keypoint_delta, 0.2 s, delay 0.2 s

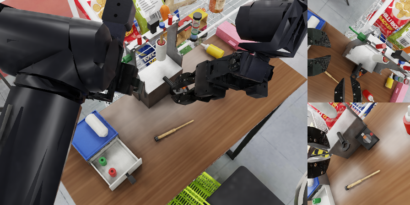R 53 614 377, -52 81 28, -8 28 -96, 22. L -61 528 341, 13 90 42, 96 0 -28, 20. Camera 774, -1 87 49, 100 1 0

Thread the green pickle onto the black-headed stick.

R459538486545546440585532434 L465592418479502508467503486
